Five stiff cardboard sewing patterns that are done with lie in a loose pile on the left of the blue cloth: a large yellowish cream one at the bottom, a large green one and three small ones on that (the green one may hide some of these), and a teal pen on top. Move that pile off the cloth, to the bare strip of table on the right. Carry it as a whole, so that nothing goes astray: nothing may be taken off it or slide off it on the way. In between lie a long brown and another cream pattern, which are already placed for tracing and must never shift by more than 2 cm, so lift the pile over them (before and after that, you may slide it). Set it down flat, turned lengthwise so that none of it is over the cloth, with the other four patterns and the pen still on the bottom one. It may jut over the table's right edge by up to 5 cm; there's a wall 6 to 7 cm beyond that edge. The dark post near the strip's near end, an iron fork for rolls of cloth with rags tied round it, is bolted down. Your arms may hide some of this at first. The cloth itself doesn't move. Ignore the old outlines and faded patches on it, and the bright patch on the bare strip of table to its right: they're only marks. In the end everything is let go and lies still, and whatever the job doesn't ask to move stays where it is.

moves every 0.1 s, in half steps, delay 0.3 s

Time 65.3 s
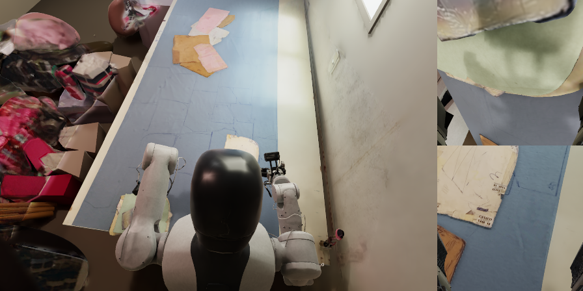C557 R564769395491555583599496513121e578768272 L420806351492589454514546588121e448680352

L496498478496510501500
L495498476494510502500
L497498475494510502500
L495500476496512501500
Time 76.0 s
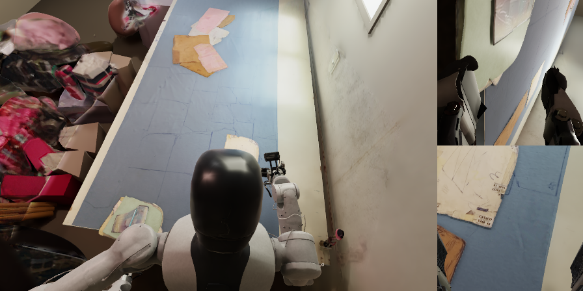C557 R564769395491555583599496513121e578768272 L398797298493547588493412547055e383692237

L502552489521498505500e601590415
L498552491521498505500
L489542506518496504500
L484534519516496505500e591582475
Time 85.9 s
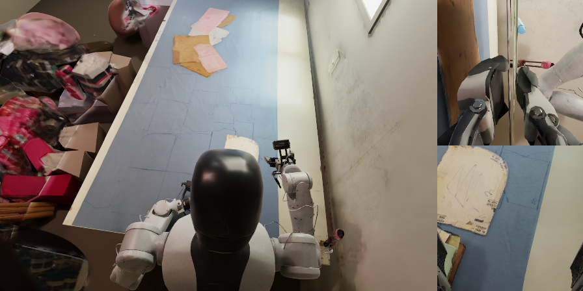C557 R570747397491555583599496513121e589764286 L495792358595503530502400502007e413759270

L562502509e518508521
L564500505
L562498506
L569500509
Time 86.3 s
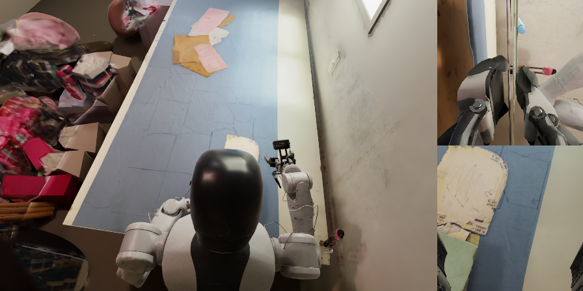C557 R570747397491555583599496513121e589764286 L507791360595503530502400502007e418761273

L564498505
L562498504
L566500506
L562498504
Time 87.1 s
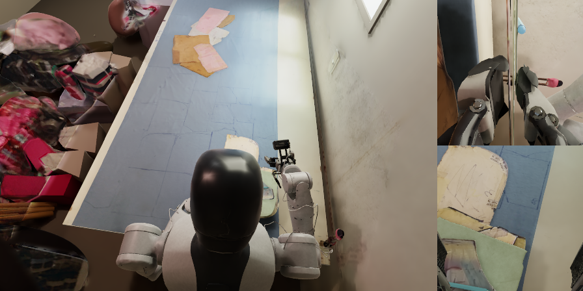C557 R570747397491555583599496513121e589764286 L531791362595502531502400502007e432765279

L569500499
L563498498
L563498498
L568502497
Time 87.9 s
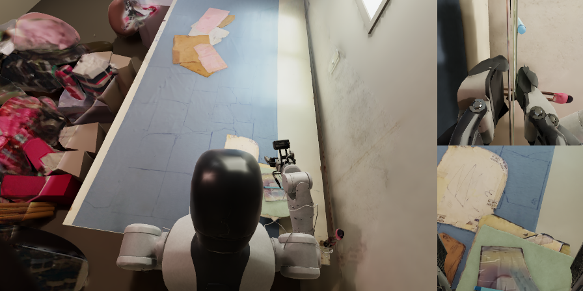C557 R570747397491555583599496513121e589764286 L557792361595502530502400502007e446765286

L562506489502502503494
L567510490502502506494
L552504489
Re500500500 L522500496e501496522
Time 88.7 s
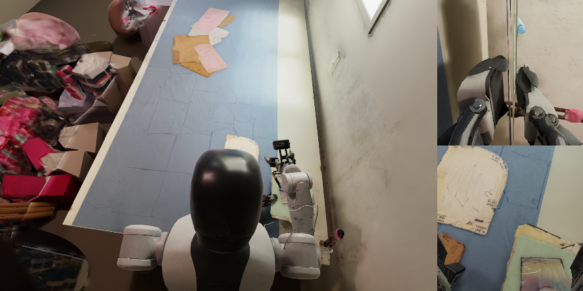C557 R570747397491555583599496513121e589764286 L576793359595505531504400502007e457762294

L526508495504502505494
L524512495502502506494
Re500500500 L516500495e506494515
Re500500500 Le491498519
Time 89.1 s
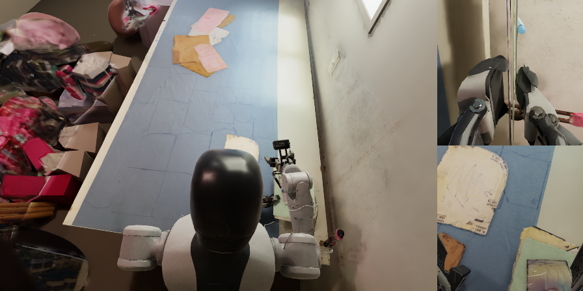C557 R570747397491555583599496513121e589764286 L580795358595508532508400502007e457761298

L519512496504500505494
Re500500500 L518512494e512492516
L528508491502500506494
L522508496
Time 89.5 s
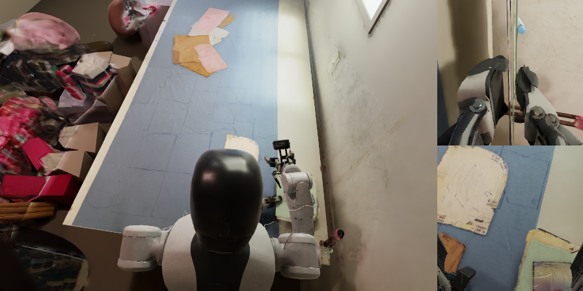C557 R570747397491555583599496513121e589764286 L583796358594510532510400501007e459760300

Re500500500 L514504495e508492514
Re500500500 Le496496518
L509508498504502505494
Re500500500 L509508498e508492511
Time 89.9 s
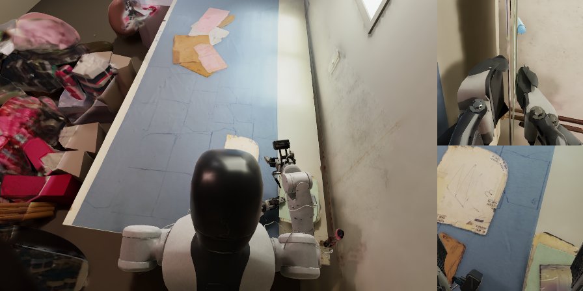C557 R570747397491555583599496513121e589764286 L587797356594511532512401502007e462758303

L516506498501500504494
Re500500500 L512504499e510492510
L513504498
Re500500500 L506504498e507494510
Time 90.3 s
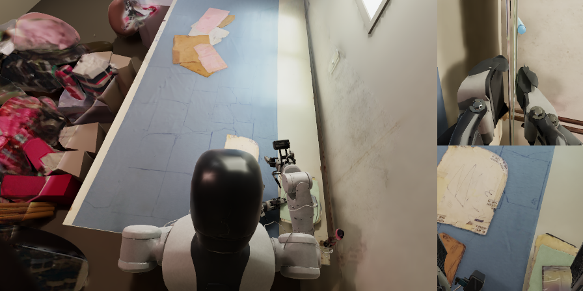C557 R570747397491555583599496513121e589764286 L589799356594514532514401501007e463757305

L506502498501500502494
Re500500500 Le502496506
L506504501502500503494
Re500500500 L506504501e506494508
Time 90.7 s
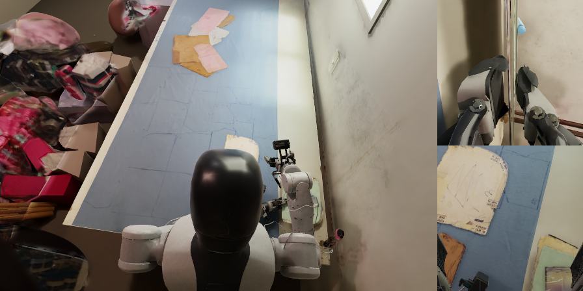C557 R570747397491555583599496513121e589764286 L590800355594514532515401501007e465756306

L509504498502502503494
Re500500500 L506502498e504494509
L509502498501500502494
L507506500502500503494
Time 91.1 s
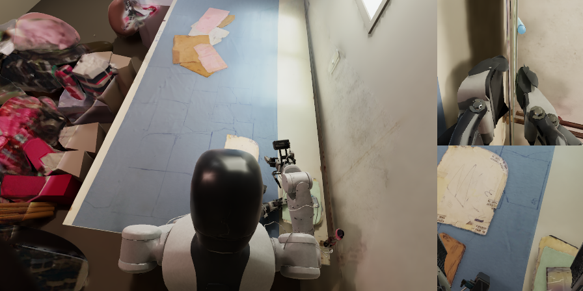C557 R570747397491555583599496513121e589764286 L591801355594516532517401500007e466755308

Re500500500 L506502498e505496506
L503506500501500504494
L503510500
L502510499
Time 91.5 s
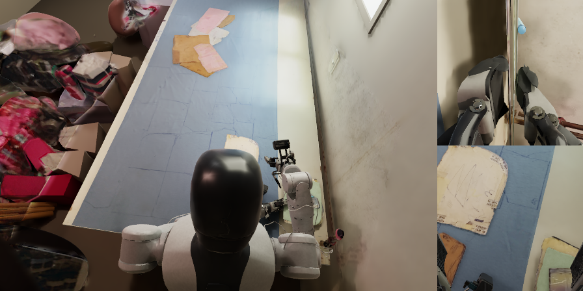C557 R570747397491555583599496513121e589764286 L593801355593517532518402500007e467754308

L500508500
L498506501
L497506500
L497504500
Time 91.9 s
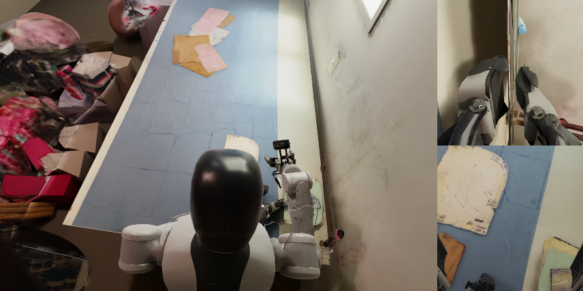C557 R570747397491555583599496513121e589764286 L593802355593518532519402500007e468753309

L497504500
L498506501
L498506501
hold
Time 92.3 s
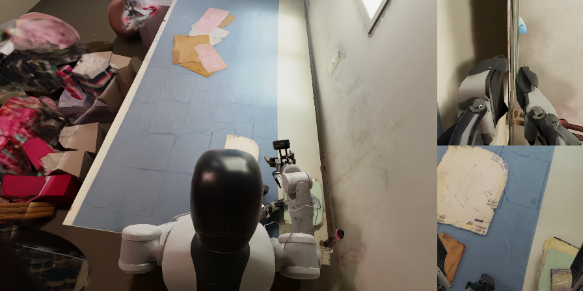C557 R570747397491555583599496513121e589764286 L593802355593518532519402500007e468753309

hold
hold
L502494499505500514540
L504488499509502526540
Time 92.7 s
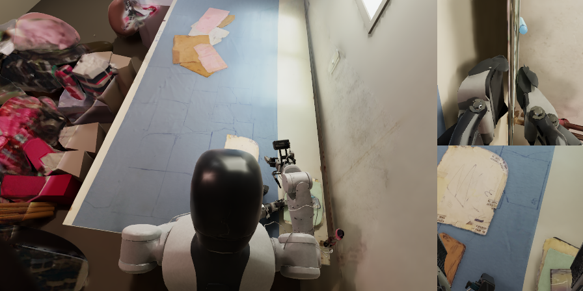C557 R570747397491555583599496513121e589764286 L593802355593518531519402500007e468753309

L510474497513504528540
L515472496515504531523e503500498
L514482495515506534510e514498492
L515488494511504532500
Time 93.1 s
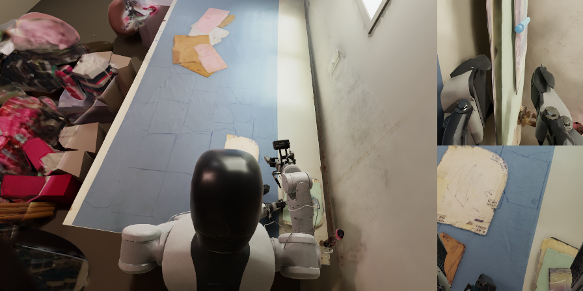C557 R570747397491555583599496513121e589764286 L593803355589532532536407495048e466754310

L511498492514506532500
L510500493514508532500
L505504494514510529500
L502504496513510525500
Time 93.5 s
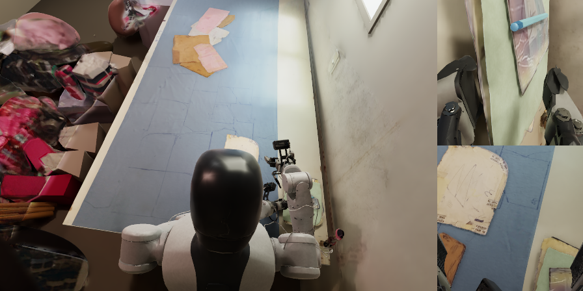C557 R570747397491555583599496513121e589764286 L594803354579552534559421484058e469752311

L496504498511508519500
L495500496510508513500e507502490
L495498496506506511500e503504488
L494498492497500510500
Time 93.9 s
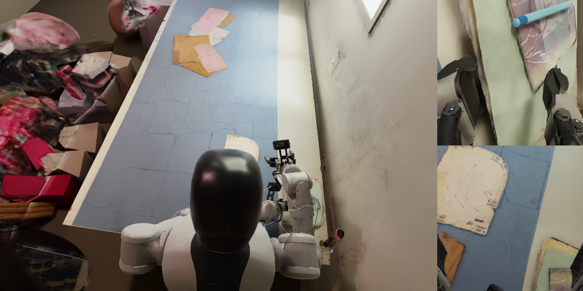C557 R570747397491555583599496513121e589764286 L592806354569563535572436474058e472749314

L492496496500500510500
L490496500503500510500
L487498500501502512500e502502493
L487498500501502512500e502502493
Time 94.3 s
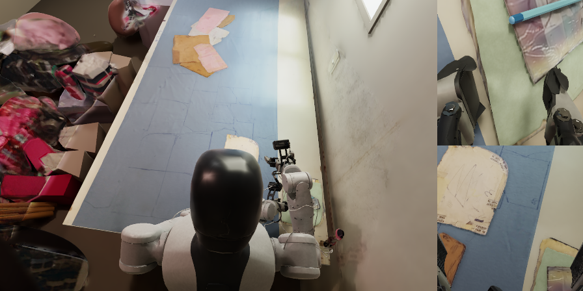C557 R570747397491555583599496513121e589764286 L589807354564569535577444471058e473748313

L494496495498500507500
L495494494
L493490498500500503500
L488494501
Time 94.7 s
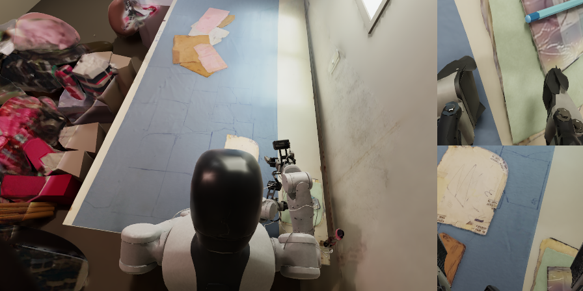C557 R570747397491555583599496513121e589764286 L586807355558573536581450470058e473748314

L490492500501502502500e495510486
L493496500e498510484
L500500493
L502500496
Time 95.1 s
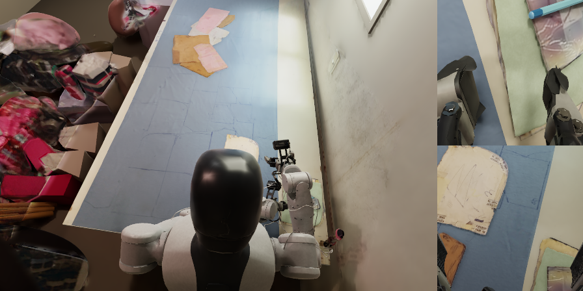C557 R570747397491555583599496513121e589764286 L584806355556574537583453469058e472749314

hold
hold
hold
hold
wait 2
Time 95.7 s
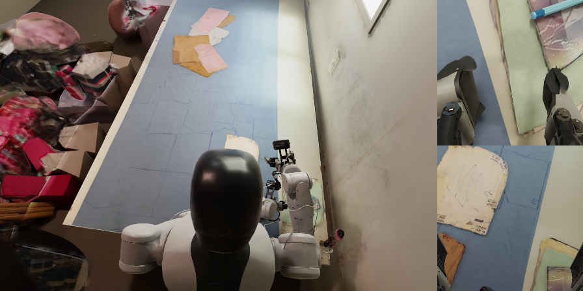C557 R570747397491555583599496513121e589764286 L583806355556575536583453469058e471750313

L487486500
L476470501
L460448503
L449430505
L442424506e445512516
L440424507e451516504
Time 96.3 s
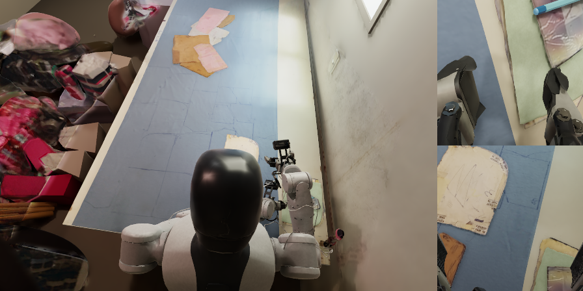C557 R570747397491555583599496513121e589764286 L579801354556575535583453470058e466752314

L452440503
L464456502
L483476500e496512481
L496492498e505508484
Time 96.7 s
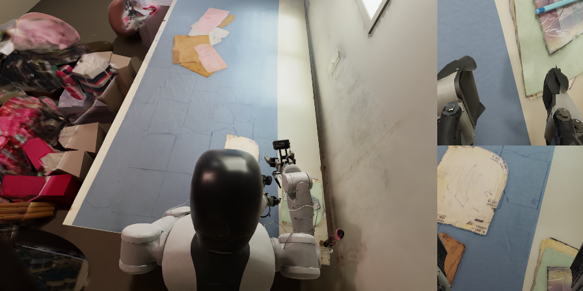C557 R570747397491555583599496513121e589764286 L568789355556575536583453469058e457754316

L502498496
L503496498
L503498500
hold
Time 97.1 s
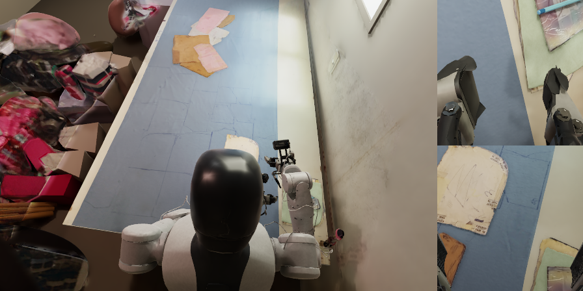C557 R570747397491555583599496513121e589764286 L564785355556575536583453469058e455756314

hold
hold
hold
hold
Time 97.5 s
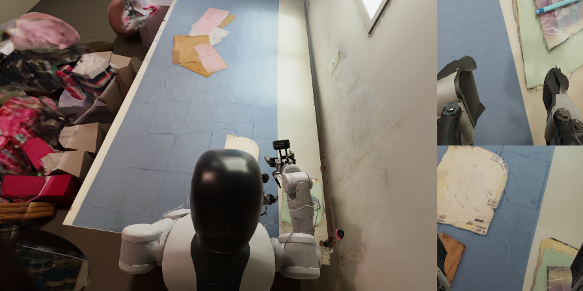C557 R570747397491555583599496513121e589764286 L565785355556575536583453469058e455756314

hold
hold
hold
hold
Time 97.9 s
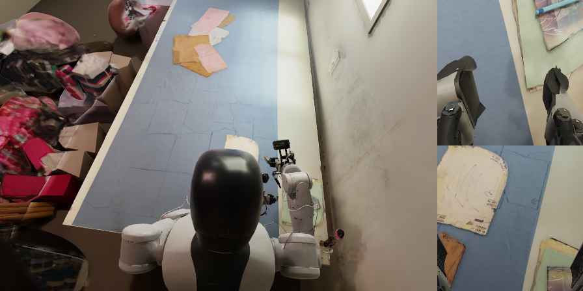C557 R570747397491555583599496513121e589764286 L565785355556575536583453469058e455756314

hold
hold
hold
hold
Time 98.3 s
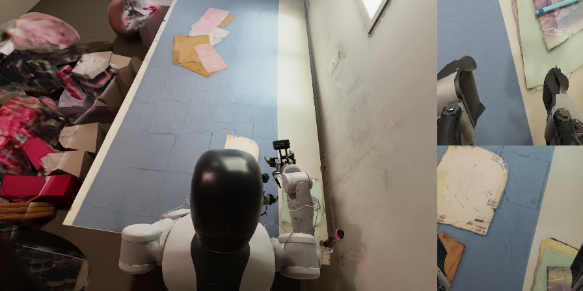C557 R570747397491555583599496513121e589764286 L565785355556575536583453469058e455756314

done
